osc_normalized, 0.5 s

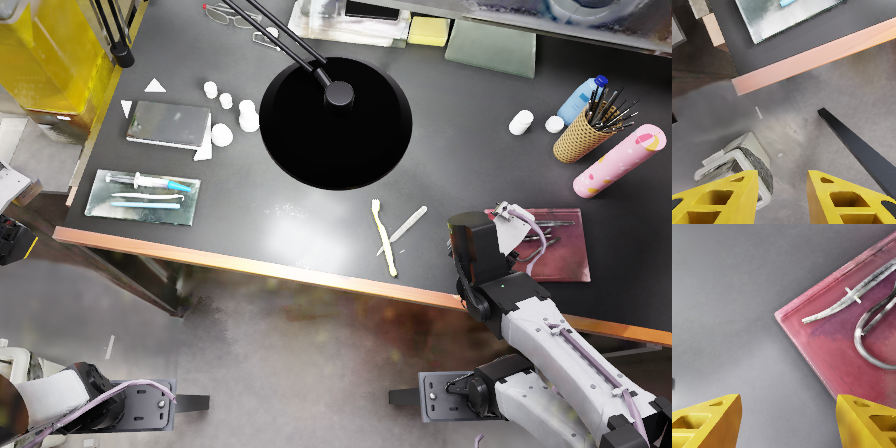R 260 -326 82, 61 -40 -69, -58 -81 -5, 47. L 240 415 169, 22 -14 -97, -50 -86 1, 23. Camera 1 -1 873, 34 -7 -94, -3 -100 7

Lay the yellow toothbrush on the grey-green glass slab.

[-0.042, 0.412, -0.037, -0.004, -0.018, 0.554, 0.17, 0.000, 0.000, 0.000, 0.000, 0.000, 0.000, 0.51]
